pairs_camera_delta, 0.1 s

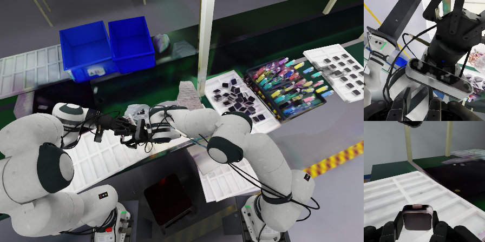R -341 106 1126, -95 15 27, 2 -84 54, 47. L -245 41 980, 91 26 34, -14 -58 80, 30. Camera 1147, -2 -51 -86

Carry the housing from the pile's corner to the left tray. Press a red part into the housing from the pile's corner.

R: position x=+3 y=+17 z=+45 rotation rx=+1.1 ry=+4.0 rz=-1.1 grip=-40 | L: position x=-6 y=+4 z=-30 rotation rx=-1.1 ry=+0.6 rz=+0.8 grip=-1
